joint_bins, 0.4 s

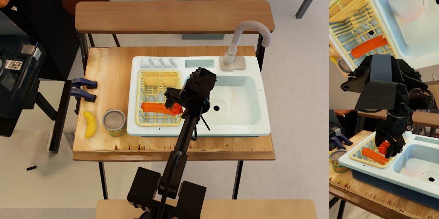R joints -16 0 12 20 79 4, 304 -28 101, 4 30 -95, -42 -86 -29, 40. Camera -5 -2 723, 44 1 -90, 3 -100 0

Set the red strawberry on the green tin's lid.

172 110 141 120 105 220 0
